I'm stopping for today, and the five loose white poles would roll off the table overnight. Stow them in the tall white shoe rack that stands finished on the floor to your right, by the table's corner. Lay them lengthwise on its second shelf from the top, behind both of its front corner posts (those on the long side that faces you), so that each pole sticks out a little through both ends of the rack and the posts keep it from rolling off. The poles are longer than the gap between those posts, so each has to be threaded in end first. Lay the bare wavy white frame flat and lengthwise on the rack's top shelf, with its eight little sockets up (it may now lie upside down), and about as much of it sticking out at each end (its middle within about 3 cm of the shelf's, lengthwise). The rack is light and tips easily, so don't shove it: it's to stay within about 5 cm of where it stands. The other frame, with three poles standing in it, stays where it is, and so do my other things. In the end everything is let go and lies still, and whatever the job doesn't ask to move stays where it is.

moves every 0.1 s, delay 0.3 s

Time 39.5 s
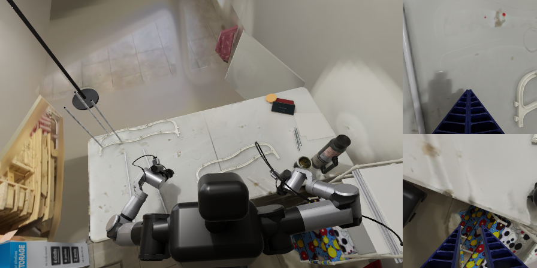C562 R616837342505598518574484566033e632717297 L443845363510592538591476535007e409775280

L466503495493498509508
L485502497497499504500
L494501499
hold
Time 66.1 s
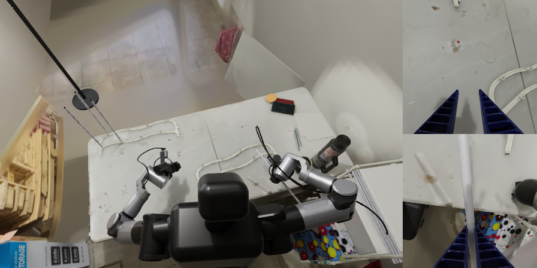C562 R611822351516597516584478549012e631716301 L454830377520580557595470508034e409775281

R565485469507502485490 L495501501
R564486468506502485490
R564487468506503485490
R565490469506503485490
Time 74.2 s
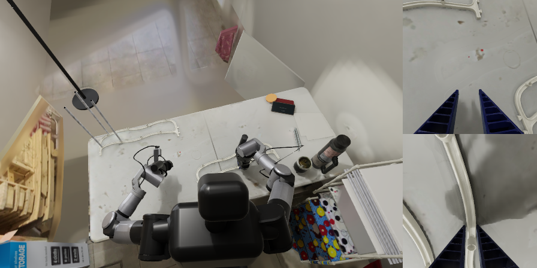C562 R557862384500600500533500405016e587762333 L442829379509580559598483507034e406772282

R501500500500500500487
R501499500
R501497500
R500494500
R500491500
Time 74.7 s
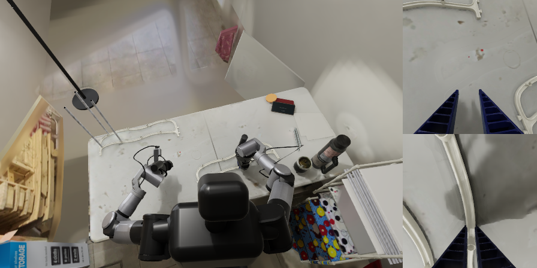C562 R557862384500600500533500406014e587762333 L442829379509580559598483507034e406772282

R499493500
R499497501
R499498501
R499499501
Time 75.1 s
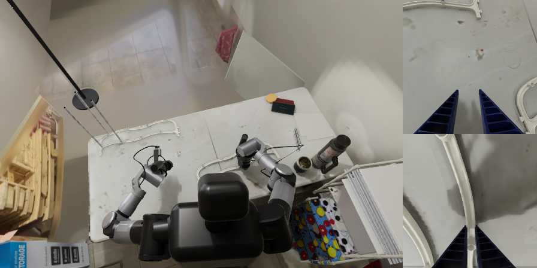C562 R558860383500600499533499406014e589761333 L442829379509580559598483507034e406772282

R499499501
R499499501
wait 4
R504487502502502500490
R507474503504503501490
R515454505507505501490
R518441504509507502490
R519433506511507502490
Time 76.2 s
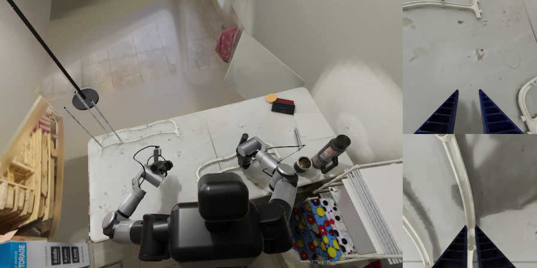C562 R558855384500600501531501405014e593759332 L442829379509580559598483507034e406772282

R517434504511507502490
R518434504510507502490
R519434505510507502490e527473479
R522435505510507502490e524474477
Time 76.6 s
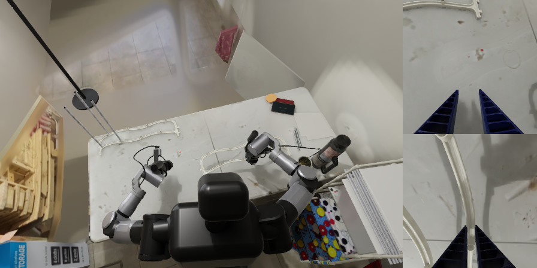C562 R566831387498599515519515403014e610748327 L442829379509580559598483507034e406772282

R524435503510508502490
R531438499510510501490
R534440496510511501490
R541445492509512500490
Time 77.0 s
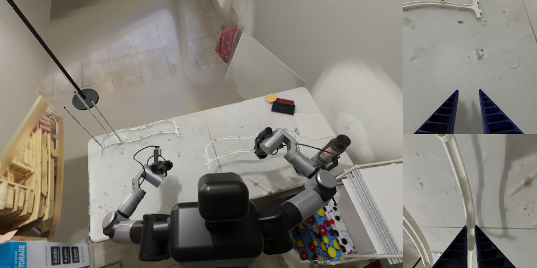C562 R575804389497596528508529404014e621735318 L442829379509580559598483507034e406772282

R545448490508513500490
R548457486506514499490
R549463484505514499490e471399456
R555471478503514498490
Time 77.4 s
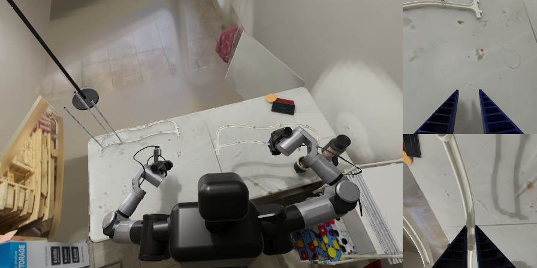C562 R590780388500591541491541409014e628715304 L442829379509580559598483507034e406772282

R565475475502516497490
R566479471502517499490
R564478473503517499490
R564481471502517499490
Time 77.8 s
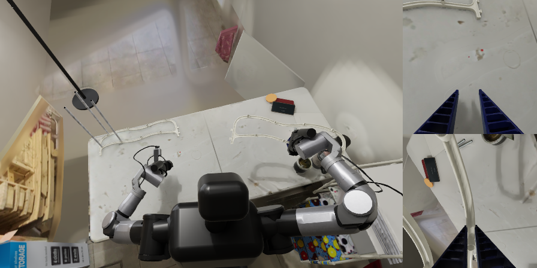C562 R611765381509588546473547416014e621684286 L442829379509580559598483507034e406772282

R564482470502517499490
R563485466502518500490
R562487463501518500490
R561491459500518500490
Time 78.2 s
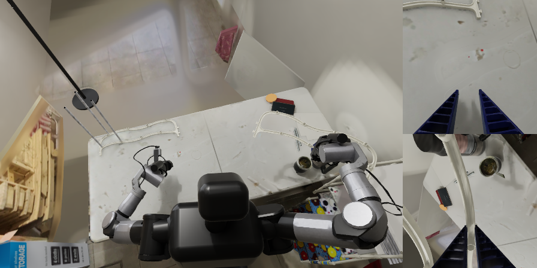C562 R637756371521587545455549425014e616677275 L442829379509580559598483507034e406772282

R559493457499519501490
R556498453499520502490
R555500451499520503490
R551505446497519504490
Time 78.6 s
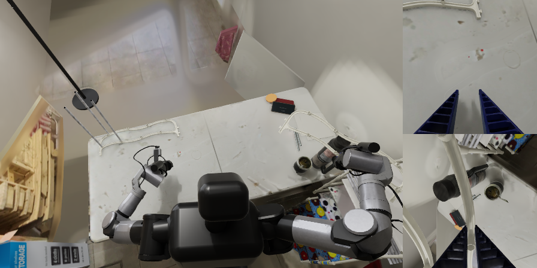C562 R661752357531587539438549439014e615676269 L442829379509580559598483507034e406772282

R549507445497519504490
R546510444497520504490
R545510444497520504490
R543512445497519505490
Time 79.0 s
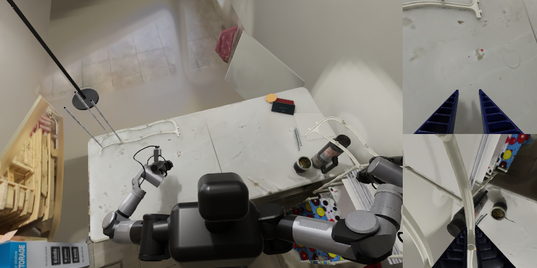C562 R683753337535590527421544457014e617679267 L442829379509580559598483507034e406772282

R542514447497518505490
R535520456497515505490
R528525464497512505490
R518519476498507504490
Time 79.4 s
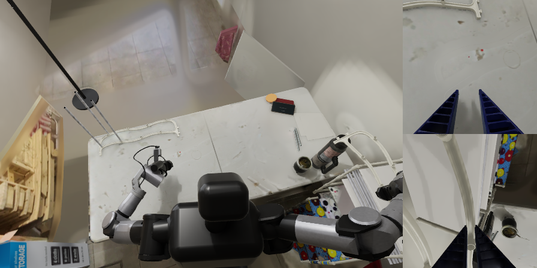C562 R701758316534593514409536479014e622685271 L442829379509580559598483507034e406772282

R512510484499504502490
R507504491
R503502495
R501500497
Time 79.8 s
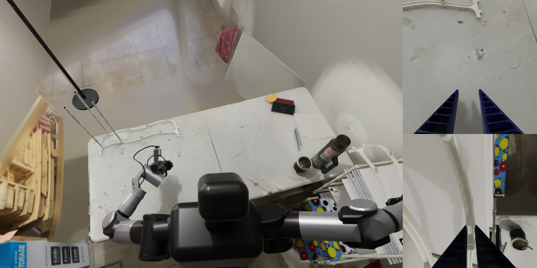C562 R711766305528596507405529490014e629696278 L442829379509580559598483507034e406772282

hold
R501499498
R501499498
hold
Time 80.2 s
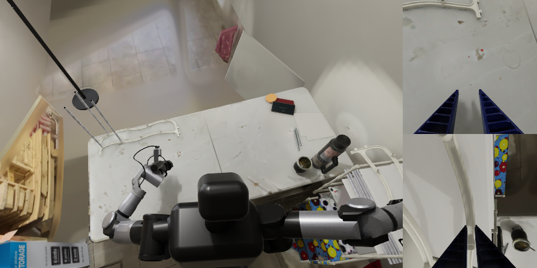C562 R712767304528596507405528491014e630698280 L442829379509580559598483507034e406772282

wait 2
R502505500
R504510500
R506515502
R507518501
R505514500
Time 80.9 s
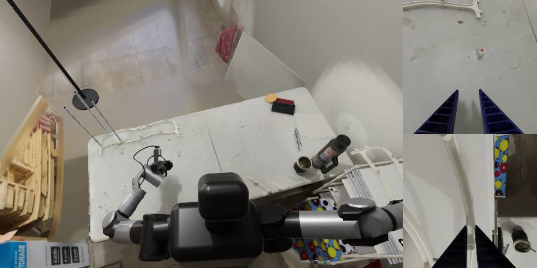C562 R712768304528596506404528491014e630699280 L442829379509580559598483507034e406772282

R502509495
R502504497
R500504500
R501502500500500499508
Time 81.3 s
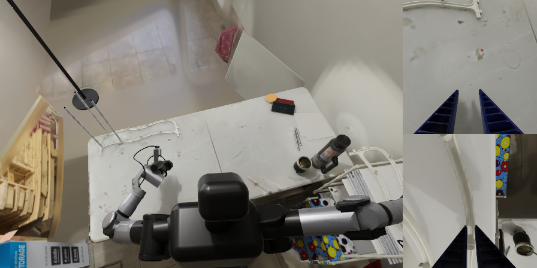C562 R714774305528596507404528491014e632703284 L442829379509580559598483507034e406772282

hold
hold
hold
hold
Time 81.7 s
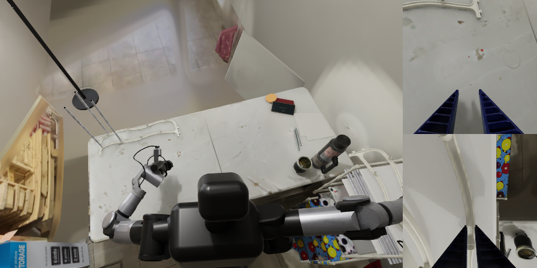C562 R714776304528596506405529491014e631702284 L442829379509580559598483507034e406772282

R500499500500500500514
hold
R500500500500500500496
R500500500500500500488
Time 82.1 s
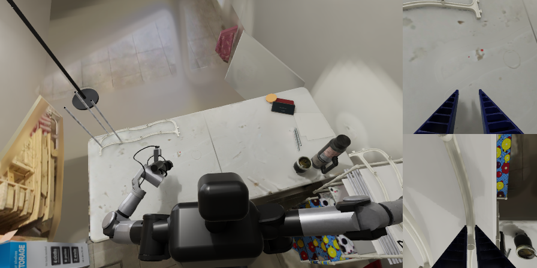C562 R714775304529596506405529491016e631702283 L442829379509580559598483507034e406772282

R500500500500500500492
hold
hold
hold
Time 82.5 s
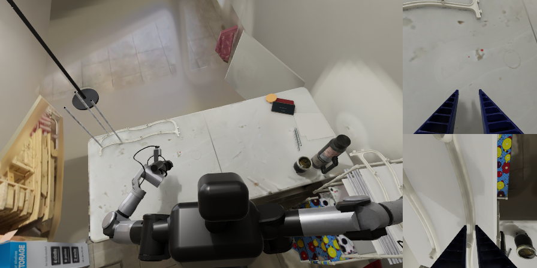C562 R714775304529596506405529491015e631702283 L442829379509580559598483507034e406772282

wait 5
R500500500500500500513
R500500500500500500513
R500500500500500500508
hold
hold
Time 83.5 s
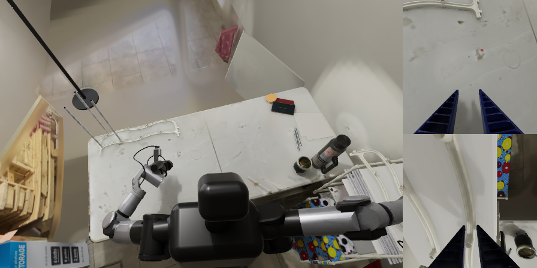C562 R714775304529596506405529491027e631702283 L442829379509580559598483507034e406772282

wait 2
R498494500
R496488500
R490480502
R484476503501500499500
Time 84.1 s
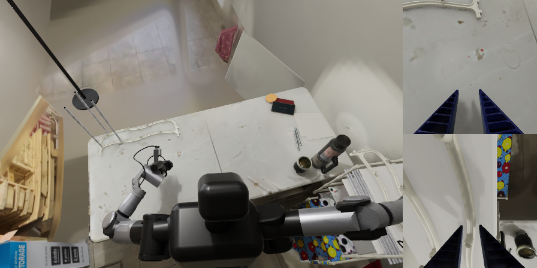C562 R714775304529596506405529491028e631701283 L442829379509580559598483507034e406772282

R478481508502499496500e477458480
R474489511501499495500
R466494512500499496507
R464493513500498494507
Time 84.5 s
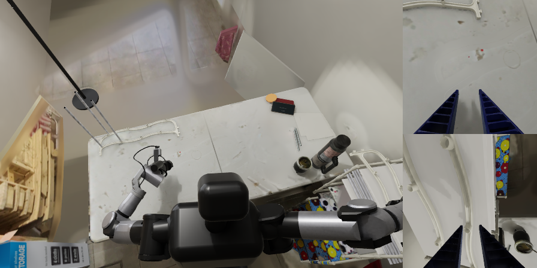C562 R711766304532595507406532493028e627692277 L442829379509580559598483507034e406772282

R460492514500498493508
R456492514501499493505
R464494511501499494500
R474497507500499496500
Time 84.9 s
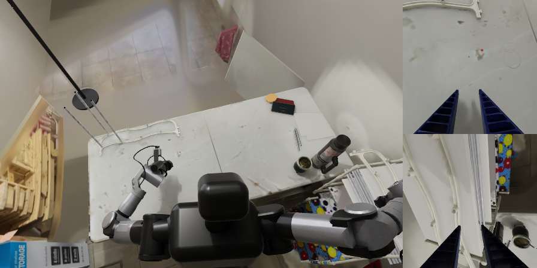C562 R698761308541591508409541493035e614676271 L442829379509580559598483507034e406772282

R487500503
R495501501
hold
hold
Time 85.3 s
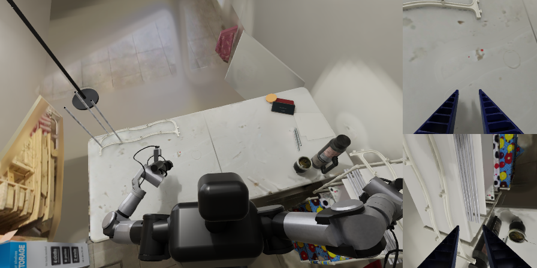C562 R686759311547587510413548494038e602666271 L442829379509580559598483507034e406772282

hold
hold
hold
hold
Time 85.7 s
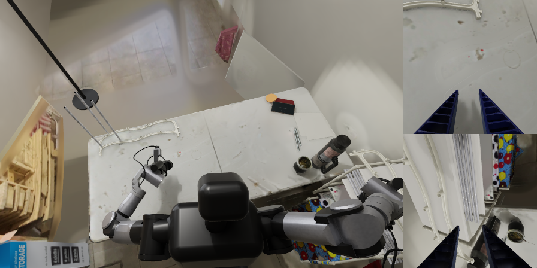C562 R685759311547587510413548494038e602665271 L442829379509580559598483507034e406772282

hold
hold
hold
hold
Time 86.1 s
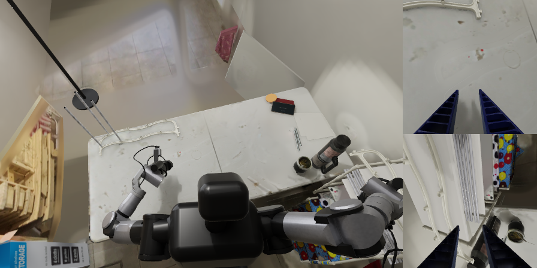C562 R685759311548587510413548493038e602665271 L442829379509580559598483507034e406772282

hold
hold
hold
hold
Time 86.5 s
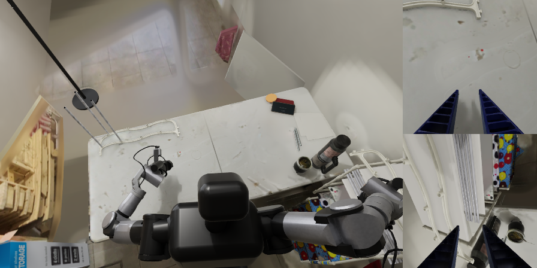C562 R685759311548587510413548493038e602665271 L442829379509580559598483507034e406772282

done
